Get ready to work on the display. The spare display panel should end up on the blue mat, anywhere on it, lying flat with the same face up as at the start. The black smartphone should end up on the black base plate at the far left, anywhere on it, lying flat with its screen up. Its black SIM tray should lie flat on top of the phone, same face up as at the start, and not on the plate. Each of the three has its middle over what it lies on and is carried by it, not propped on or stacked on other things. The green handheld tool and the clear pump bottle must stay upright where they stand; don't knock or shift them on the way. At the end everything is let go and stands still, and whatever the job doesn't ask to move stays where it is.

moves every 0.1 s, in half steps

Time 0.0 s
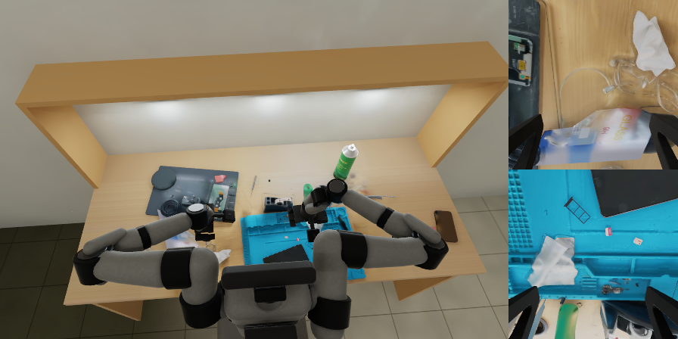C556 R544764363502600500400502491089e606688312 L451764358498600500508500400089e402676302

R494504494500504502500 L501502512500506500500
R491510485502508502500 L501506522500510498500
R481516473504524502500 L504512544500536500500
R478524465502538502500 L507516560500560502500
R472528454502548502500 L504516568502570504500e514500533
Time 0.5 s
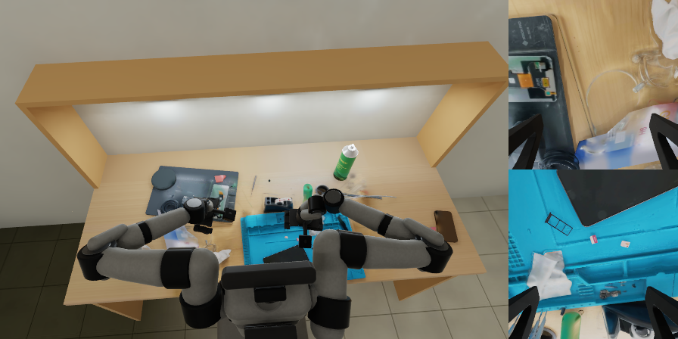C556 R539766359500600503401500512089e607686309 L451767368498600500478500403089e403677306

R470530456502554500500e495474488 L508516565500572504500e516506537
R468526456502554500500 L506514566502572506500
R471514478510554497500 L508516567504572506500
R467512486512554497500 L509520563504572504500
R458518470506554500500 L509524561504574504500
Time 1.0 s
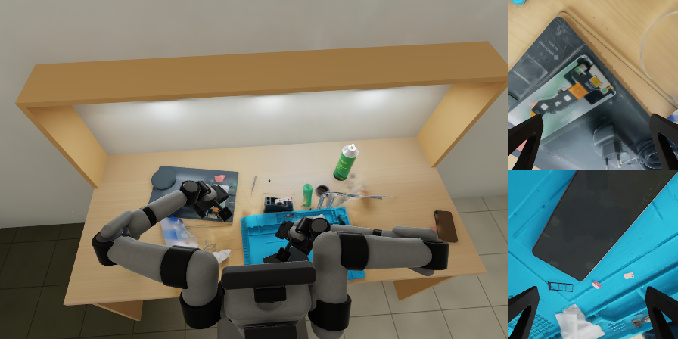C556 R533774346504600502420502561089e604685309 L452771385494600506422499437089e408681316

R458520472508554498500 L509526559504572502500
R458522468506554498500 L515528561504572500500
R458524466504548500500 L516530565506574500500
R462528466502542500500e455568552 L518534565504574498500
R470530466498532498500e455556548 L519538557502562498500
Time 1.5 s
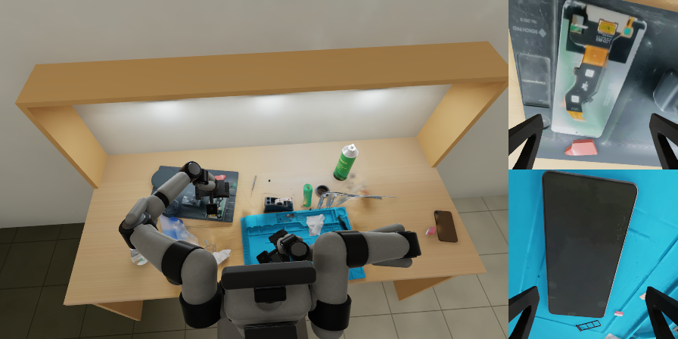C556 R524781338507600503455500589089e597700319 L453778402498599513400498498089e417691330

R471524476500524498500 L519540549502550498500
R477516489502516500500 L518538529500530496500
R485518483500508500500 L515534515498512496500
R493514490 L510524505
R496512494 L502516502
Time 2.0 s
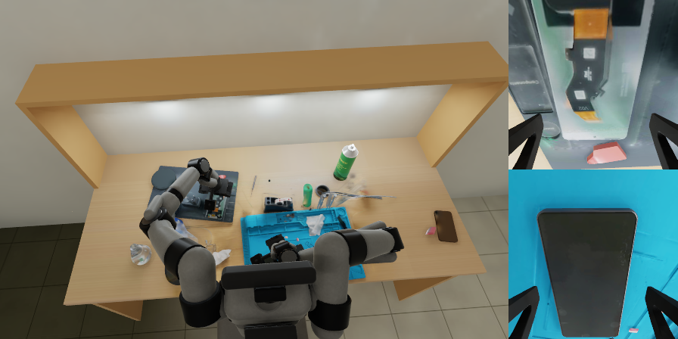C556 R521784335508600504466499594089e590707324 L455785409501599514401498517089e426699336

R498506500 L500508498
R500506500 L502504498
hold
hold
hold
hold
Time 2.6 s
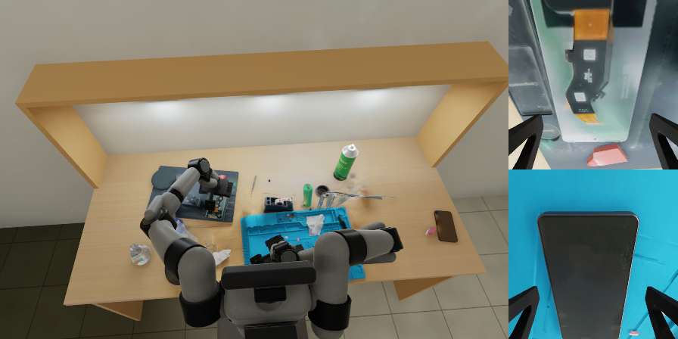C556 R520785335508600504465499594089e590708324 L456785409501599514401499517089e426700336

hold
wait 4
R502508498 L502510500
R502518494 L502518500
R502520494 L504522500
R500518500 L506518500
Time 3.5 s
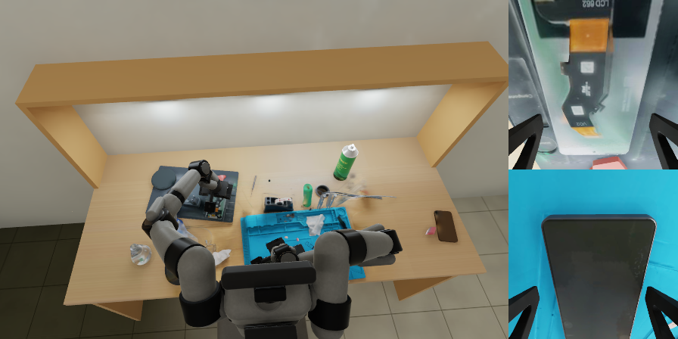C556 R521788333509600502466501594089e590710323 L455789408501599513402499517089e427702337

R498514504 L504512502
R498512504 L504508504
R498508504 L502508504
R498506504 L502508502
R498502504 L502508500
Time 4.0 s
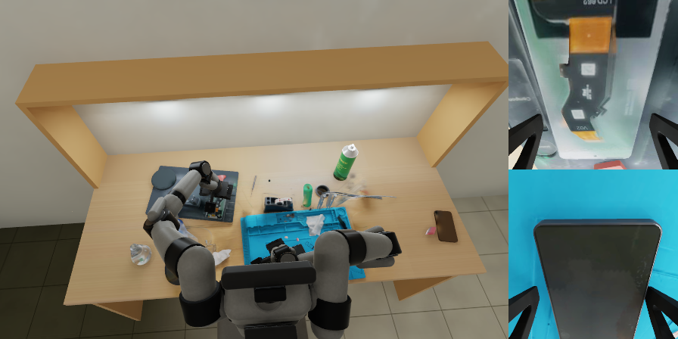C556 R521790333509600503466501594089e590712323 L455790409502599513402499517089e428702337

L502508500
L502508500
L502508500
L502508500
L502508500
L502508500
L502508500
R500500500500498500491 L502508500500500500491
R500500500500498500491 L502508500500500500491
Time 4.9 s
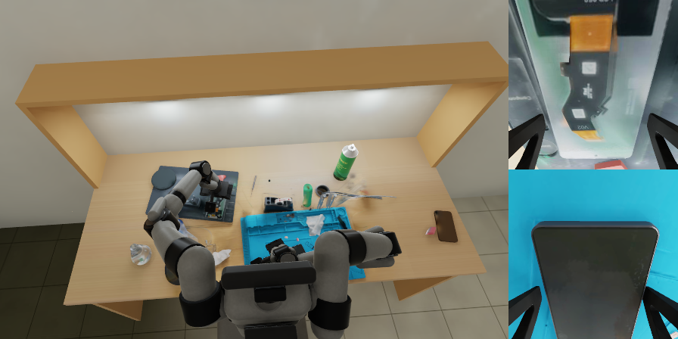C556 R521790334508600503465500594082e590712322 L456790409502599513402500518083e428703337

R500500500500500500482 L500508498500500500482
R500500498498500500482 L500508498500500500482
R500500498498500500482 L500506498500500500482
R500500498498500500491 L500506498500500500483
R500500498498500500491 L500506498500498500491
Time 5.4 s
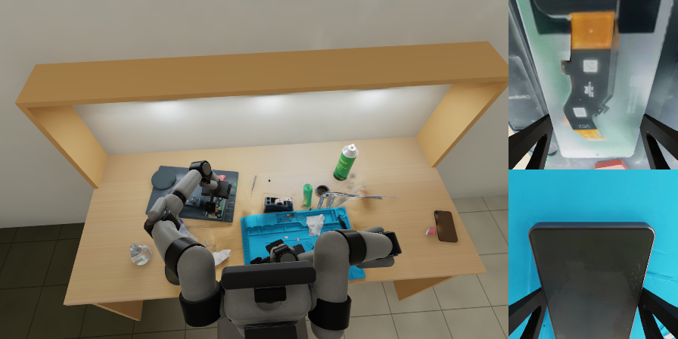C556 R520790334508600504465500594075e590712323 L456790409502599513402500518073e428703337

R502500496498500500491 L500506498500498500491
R502496496 L500498498500500500491
R502492498 L502490498
R502480498 L502478498
R500468498 L500468500
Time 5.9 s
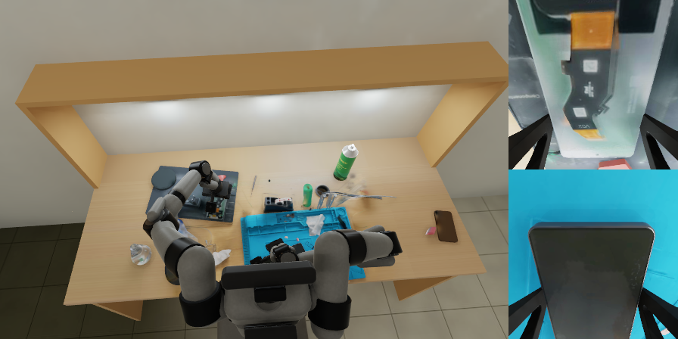C556 R520788335507600504464499593075e590711323 L457789408504599513402502517073e427702337

R502466496 L496468502
R502472498 L496466506
R502480498 L498478502
R502486498 L498488500
R502494496 L498496498
